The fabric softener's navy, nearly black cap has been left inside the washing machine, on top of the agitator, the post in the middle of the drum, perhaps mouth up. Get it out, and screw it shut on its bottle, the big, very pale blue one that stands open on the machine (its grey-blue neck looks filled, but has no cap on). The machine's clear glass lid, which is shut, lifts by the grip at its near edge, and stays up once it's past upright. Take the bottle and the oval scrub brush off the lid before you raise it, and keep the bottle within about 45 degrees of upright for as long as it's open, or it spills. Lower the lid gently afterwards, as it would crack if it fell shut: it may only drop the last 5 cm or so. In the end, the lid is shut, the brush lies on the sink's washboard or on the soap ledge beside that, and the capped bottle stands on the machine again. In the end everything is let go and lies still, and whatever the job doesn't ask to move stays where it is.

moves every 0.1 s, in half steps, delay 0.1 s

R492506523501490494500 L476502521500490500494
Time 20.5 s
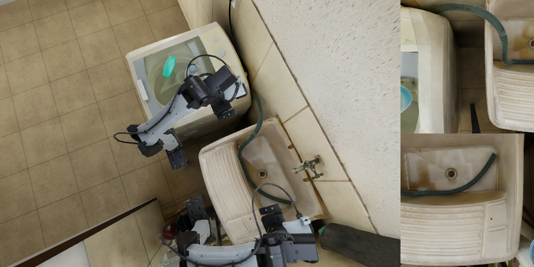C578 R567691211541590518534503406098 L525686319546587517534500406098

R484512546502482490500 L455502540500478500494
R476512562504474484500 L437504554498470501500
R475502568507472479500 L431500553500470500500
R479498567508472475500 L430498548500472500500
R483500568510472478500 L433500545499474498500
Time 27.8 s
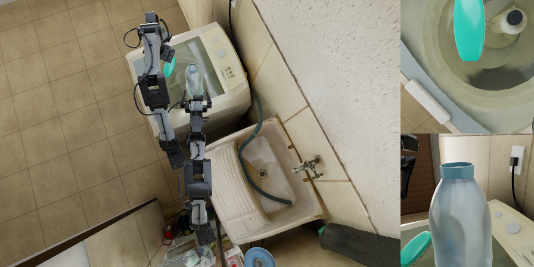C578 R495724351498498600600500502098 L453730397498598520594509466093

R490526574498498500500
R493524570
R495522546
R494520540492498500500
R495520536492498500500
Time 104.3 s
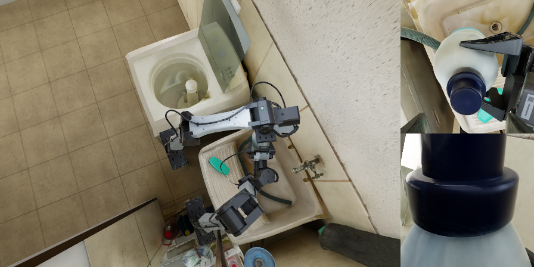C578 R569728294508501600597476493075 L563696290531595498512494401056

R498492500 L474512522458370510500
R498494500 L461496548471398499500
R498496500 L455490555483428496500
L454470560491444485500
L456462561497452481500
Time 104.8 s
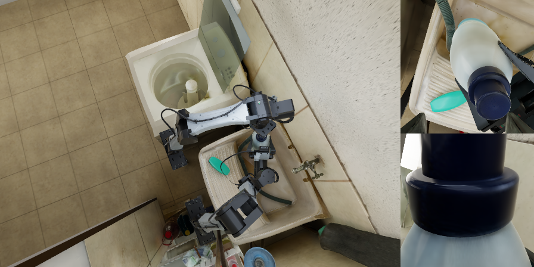C578 R569727294508500600597475492075 L559698297528596499568479429056

L462472554498460485500
L462476561498458485540
L463478565498458485540
L467484558499462487525
L463478563500462484500
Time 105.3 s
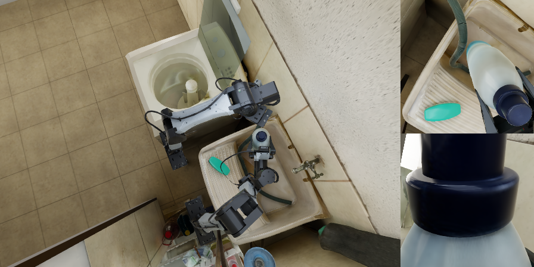C578 R569727294508500600597475492075 L551693310538592506579471446095

L463476565502460484500
L467480558501464486500
L465476563502462484500
L464478567502460484500
L468482562501462486500
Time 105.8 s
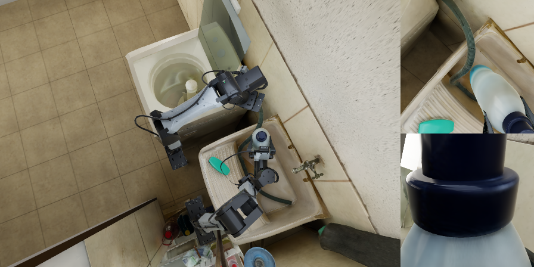C578 R569727294508500600597475492075 L545688322544589516585465461097

L467480566502462484500
L468480568504462483500
L470482562504464484500
L471478567504462483500
L472476571505462481500
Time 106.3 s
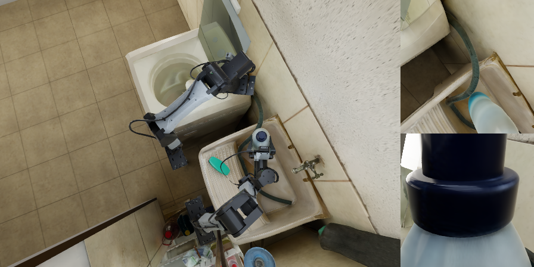C578 R569727294508500600597475493075 L539685336547584528588459477097

L471478567504464483500
L472478571505464481500
L473476574507464479500
L474476570507466481500
L475476574507464479500
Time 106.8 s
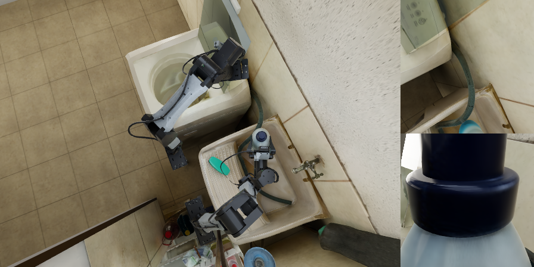C578 R569727294508500600597476493075 L534681350547579540587452492097

L478476577507464479500
L480476579507464479500
L482478586507464479500
L485478593509464480500
L485476593510466478500
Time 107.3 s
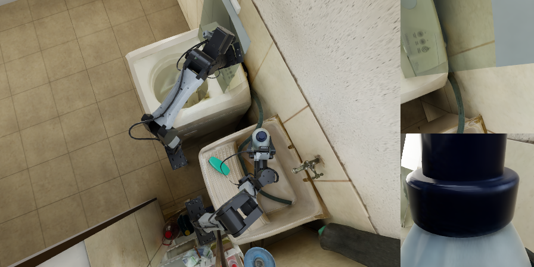C578 R569727294508500600597476493075 L529678364546572552583444505097

L486472596512466476500
L486470597512466476500
L487468600514466477500
L487468602515466475500
L485470601515466475500
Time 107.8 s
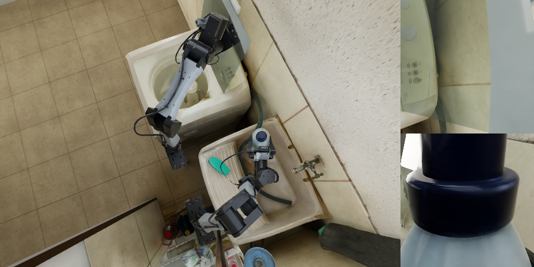C578 R569727294508500600597475493075 L525675381542564564576436514097

L486470597515468475500
L489472576511474480500
L492474564511478482500
L492476556511480482500
L491478553510480484500
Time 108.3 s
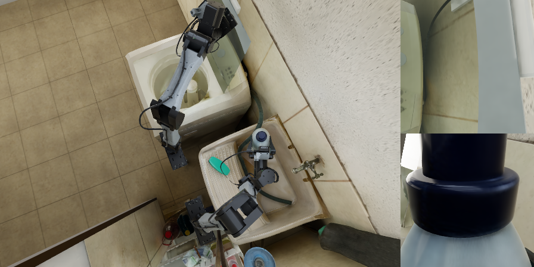C578 R569727294508500600597475493075 L523673396538557573568429519097

L492482549508482484500
L493484546508484485500
L495486538505486487500
L494486533505486487500
L496486532505486487500
